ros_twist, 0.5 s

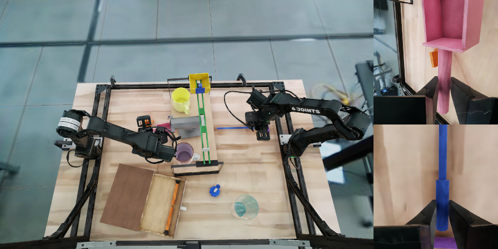R 117 -309 38, 0 13 -99, 100 0 0, 13. L 71 196 108, 70 14 -70, -70 -9 -71, 14. Camera -304 5 1036, 40 1 -92, -1 -100 -2

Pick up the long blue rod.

right_twist: {linear: {x: 0.015, y: 0.009, z: -0.001}, angular: {x: 0.02, y: 0.01, z: 0.22}}
right_gripper: {position: 0.000}
left_twist: {linear: {x: 0.000, y: 0.000, z: 0.000}, angular: {x: 0.00, y: 0.00, z: 0.00}}
left_gripper: {position: 0.000}
